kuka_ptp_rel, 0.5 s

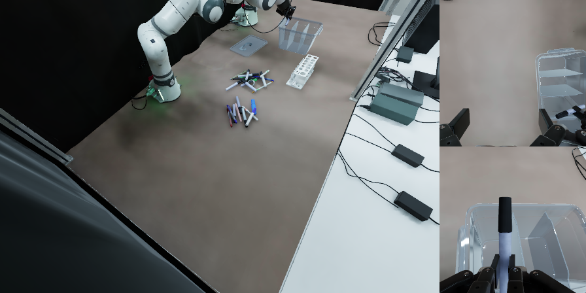R joints 59 58 9 -55 -13 151 -18, 402 315 205, 26 55 -79, 97 -13 23, 14. L joints 5 -1 -9 -90 4 88 1, 550 524 478, -1 7 -100, -7 -99 -7, 88. Camera 854 -1146 862, -34 44 -83, 83 55 -6

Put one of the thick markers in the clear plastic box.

R: PTP_REL {A1 -0.04, A2 -0.06, A3 0.02, A4 -0.18, A5 -0.03, A6 0.13, A7 0.00}
R: GRIP(0.1)
